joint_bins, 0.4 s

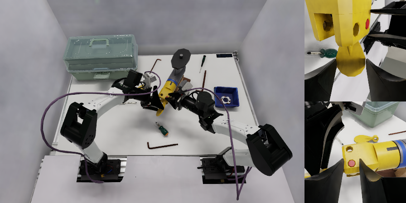R joints 32 74 28 41 -21 -1, 298 -42 190, 60 80 -7, 80 -60 0, 26. L joints -30 95 65 -22 47 -29, 255 6 153, 0 -83 -55, -28 -53 80, 52. Camera -167 25 946, 50 2 -87, -1 -100 -2

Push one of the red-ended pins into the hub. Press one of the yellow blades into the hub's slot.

125 114 139 103 125 128 82 128 128 128 128 128 128 32
